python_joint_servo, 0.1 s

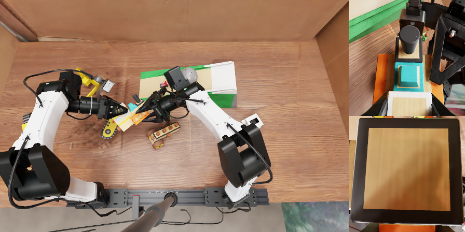R joints 29 108 79 -38 -67 67, 284 84 187, -29 89 -36, -54 -46 -70, 31. L joints 8 98 75 -73 60 41, 308 148 194, 7 -87 -48, -53 -44 72, 31. Camera 53 -33 850, 33 0 -95, -1 -100 0
right.servo_j([0.504, 1.892, 1.382, -0.655, -1.173, 1.168])
right.gripper.move(0.031)
left.servo_j([0.136, 1.717, 1.309, -1.273, 1.055, 0.719])
left.gripper.move(0.031)

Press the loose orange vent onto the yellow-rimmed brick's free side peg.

right.servo_j([0.494, 1.899, 1.388, -0.674, -1.156, 1.145])
right.gripper.move(0.000)
left.servo_j([0.125, 1.713, 1.300, -1.258, 1.083, 0.700])
left.gripper.move(0.000)
